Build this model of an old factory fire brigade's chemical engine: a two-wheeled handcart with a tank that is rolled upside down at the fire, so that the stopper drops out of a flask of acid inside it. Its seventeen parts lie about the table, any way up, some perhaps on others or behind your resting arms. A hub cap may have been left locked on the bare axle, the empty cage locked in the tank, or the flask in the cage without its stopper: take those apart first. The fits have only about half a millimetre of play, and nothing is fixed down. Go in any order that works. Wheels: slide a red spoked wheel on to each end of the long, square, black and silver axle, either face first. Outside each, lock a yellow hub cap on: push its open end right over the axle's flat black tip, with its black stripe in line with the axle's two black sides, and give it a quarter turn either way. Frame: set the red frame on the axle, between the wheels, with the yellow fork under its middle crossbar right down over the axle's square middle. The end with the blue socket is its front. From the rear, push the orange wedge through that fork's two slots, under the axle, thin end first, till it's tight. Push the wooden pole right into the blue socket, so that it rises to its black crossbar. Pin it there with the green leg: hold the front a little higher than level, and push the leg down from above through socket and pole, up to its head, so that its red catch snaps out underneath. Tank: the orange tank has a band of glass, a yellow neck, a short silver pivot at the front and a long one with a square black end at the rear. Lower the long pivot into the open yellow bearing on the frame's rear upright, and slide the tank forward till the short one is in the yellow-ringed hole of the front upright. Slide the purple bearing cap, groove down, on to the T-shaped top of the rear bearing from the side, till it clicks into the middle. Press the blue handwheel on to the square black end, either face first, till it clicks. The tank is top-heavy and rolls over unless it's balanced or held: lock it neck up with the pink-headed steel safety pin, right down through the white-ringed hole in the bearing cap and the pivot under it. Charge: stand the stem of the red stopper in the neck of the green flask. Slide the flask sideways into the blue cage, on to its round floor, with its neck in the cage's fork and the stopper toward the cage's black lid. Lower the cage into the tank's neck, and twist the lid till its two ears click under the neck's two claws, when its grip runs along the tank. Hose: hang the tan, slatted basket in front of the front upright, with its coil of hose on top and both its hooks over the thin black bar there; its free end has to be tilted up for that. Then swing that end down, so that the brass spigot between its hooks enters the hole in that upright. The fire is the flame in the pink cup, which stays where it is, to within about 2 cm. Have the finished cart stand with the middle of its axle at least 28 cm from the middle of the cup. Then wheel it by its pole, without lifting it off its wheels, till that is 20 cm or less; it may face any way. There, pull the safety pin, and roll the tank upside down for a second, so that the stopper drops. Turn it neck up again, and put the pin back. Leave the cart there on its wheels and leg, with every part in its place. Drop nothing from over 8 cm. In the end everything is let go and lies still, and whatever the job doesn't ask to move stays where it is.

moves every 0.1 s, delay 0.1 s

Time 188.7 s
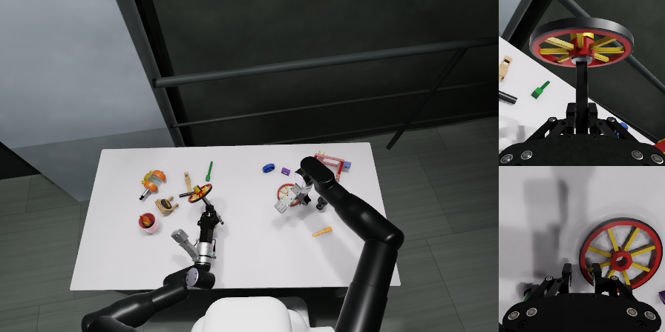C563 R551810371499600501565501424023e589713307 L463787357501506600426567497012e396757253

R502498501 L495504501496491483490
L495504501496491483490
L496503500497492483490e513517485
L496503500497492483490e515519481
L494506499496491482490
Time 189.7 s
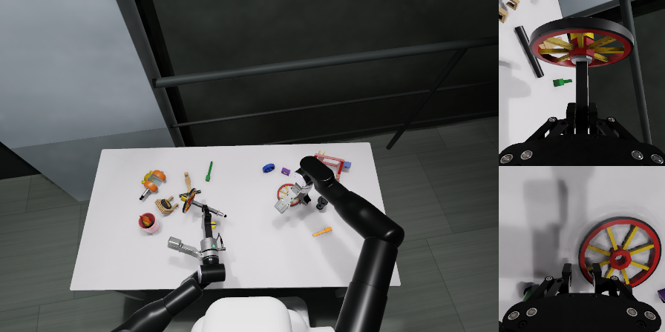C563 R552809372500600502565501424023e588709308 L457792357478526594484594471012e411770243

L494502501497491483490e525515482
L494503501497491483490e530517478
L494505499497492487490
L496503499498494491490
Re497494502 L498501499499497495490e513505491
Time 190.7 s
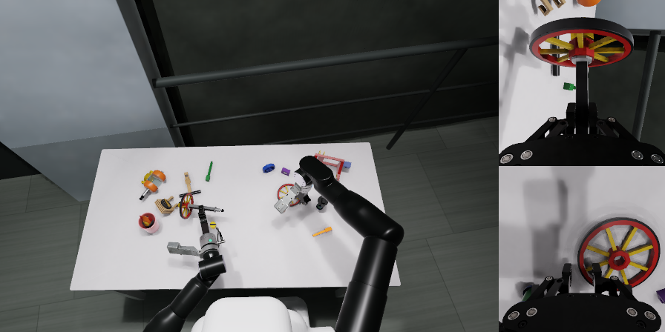C563 R552809372500600502565501424023e587708308 L454794357473536589512593466012e423776235

hold
hold
hold
hold
R499504500
R498509500
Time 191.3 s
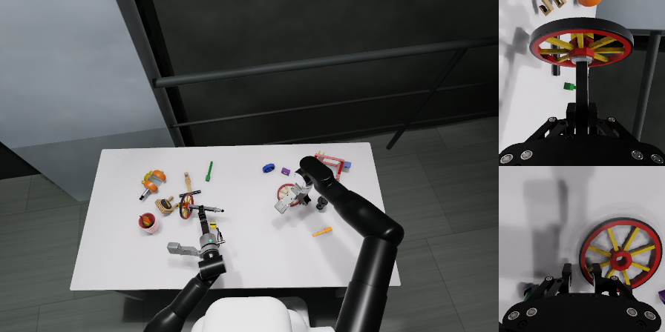C563 R552809372500600502565501424023e587708308 L454794357473536589513593466012e423776235

R500512500
R501512499
R502510499
R502509499
R502507500
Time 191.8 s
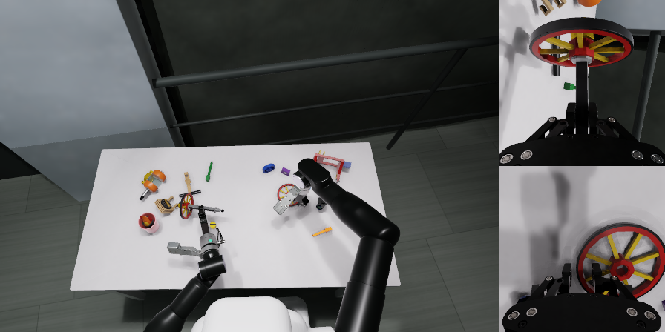C563 R551814372499600501565501424023e585711309 L454794357473536589513593466012e423776235

R501507500
R501508500
R502508499
R502505499500500500478
R502502500500500500478
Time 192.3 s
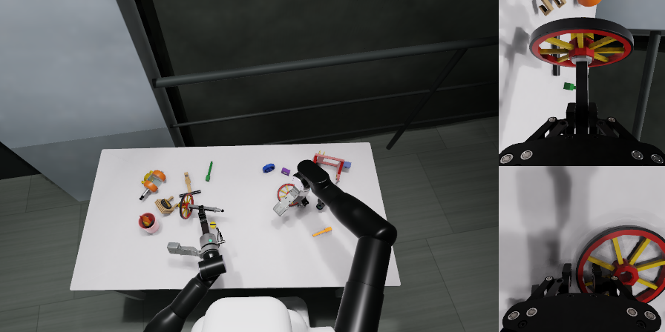C563 R551817372499600501565502424012e584712309 L454794357473536589513593466012e423776235

R502501500500500500489
R502501500500501499494
R502501500500501499494
R501501500500500500494
hold
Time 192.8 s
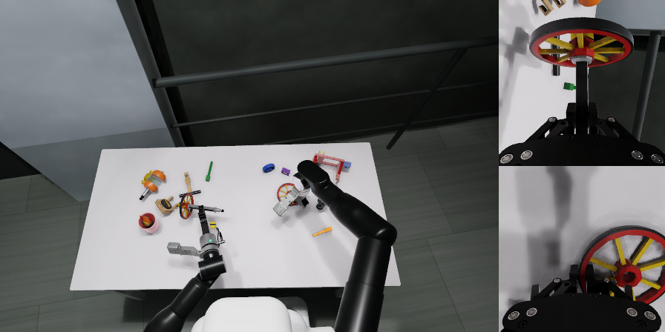C563 R551817372500600502565501424008e585712309 L454794357473536589513593466012e423776235

hold
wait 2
R500494499
R500489499
R497478500501500502494
R494471501501500503494
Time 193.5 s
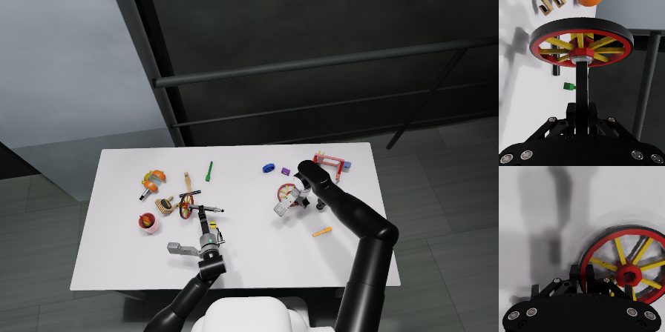C563 R551814371499600501565502424008e587711308 L454794357473536589513593466012e423776235

R485474497503501509494
R476482493504501514494
R472489488504501517494
R469491487504501518494
R468493485503500519494
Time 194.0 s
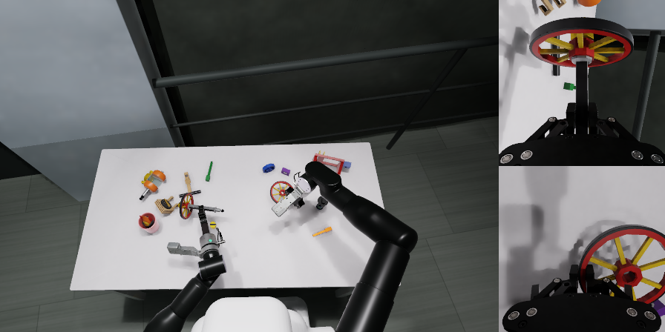C563 R539805367475597507561521424008e597708303 L454794357473536589513593466012e423776235

R468494484503500519494
R468494484504501519494
R468494484504501519494
R468495483503500519494
R468495483503500519494
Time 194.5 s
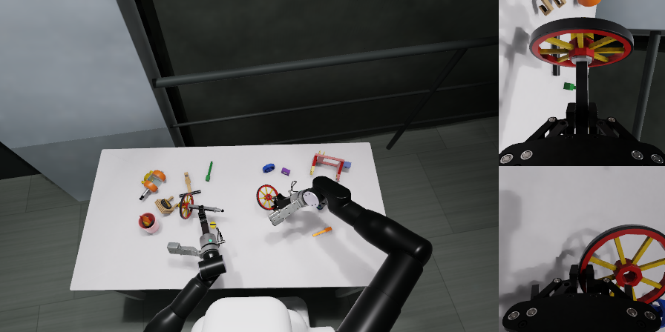C563 R523802360444582514549546426008e605712297 L454794357473536589513593466012e423776235

R468495483503501519494
R468495483503501519494e507521488
R468495483503500519494e505523490
R468496483503500519494
R468496483503500519494
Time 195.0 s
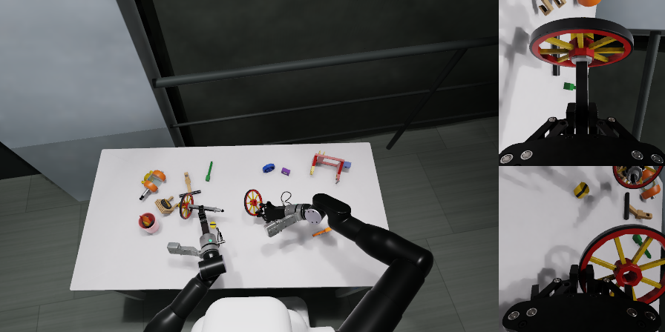C563 R506799353420557519529565429008e608721292 L454794357473536589513593466012e423776235

R466496483503500519494
R467496483503500518494
R470497485503500517494
R480499490501500511494
R483501494501500507494
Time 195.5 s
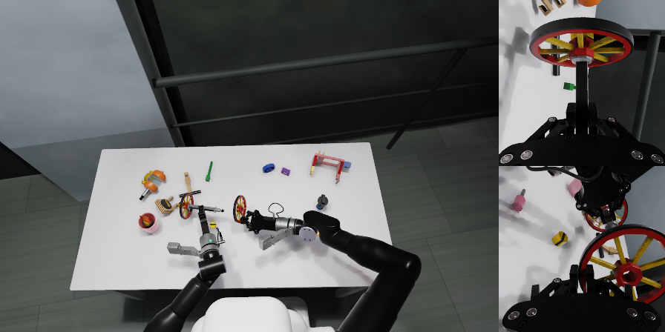C563 R492796345407530521508573433008e605731291 L454794357473536589513593466012e423776235

R483498498502500506494
R483499496501500506494
R486499497501500505494
R489499498500500503494
R491499500
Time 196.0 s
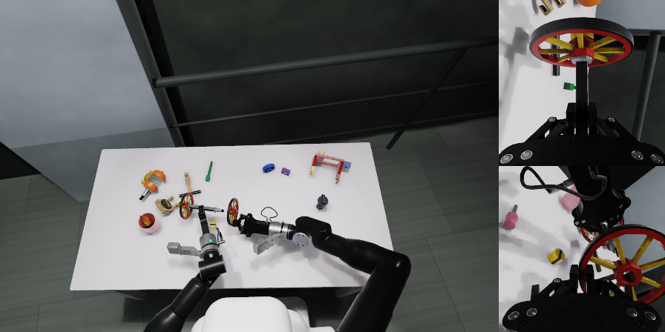C563 R485796343405521522502575434008e601736291 L454794357473536589513593466012e423776235

R492499502e495507500
R492500503501500501494e494508500
R492501502
R492500502
R495499502
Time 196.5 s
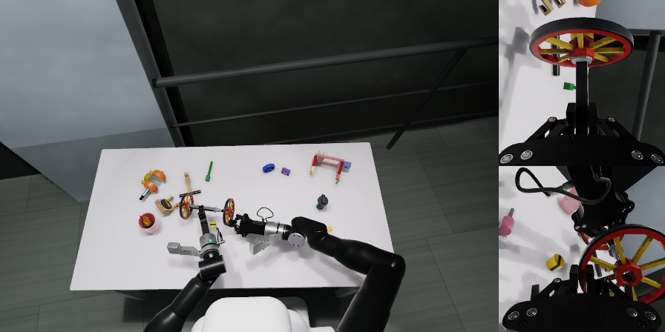C563 R481797344405521522501575434007e599738292 L454794357473536589513593466012e423776235

R498498502
R500498501
hold
hold
R500499501
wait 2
R498499501500499501494
R497499502
R495500502
